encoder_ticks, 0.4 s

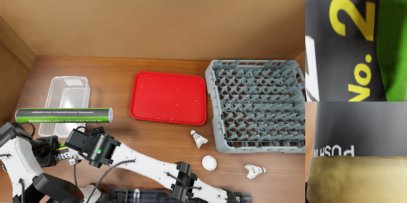R joints 71 142 149 -74 9 -43, 200 269 175, 26 31 -91, 88 31 36, 83. L joints 54 90 69 -72 2 -48, 162 449 134, 0 -7 -100, 98 19 -2, 68. Camera 75 54 891, 41 0 -91, 3 -100 1
2860,3659,3742,1201,2156,1562,83,2660,3071,2833,1224,2071,1505,68

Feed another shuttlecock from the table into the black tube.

2840,3448,3506,1300,2101,1533,83,2660,3071,2833,1224,2071,1505,27
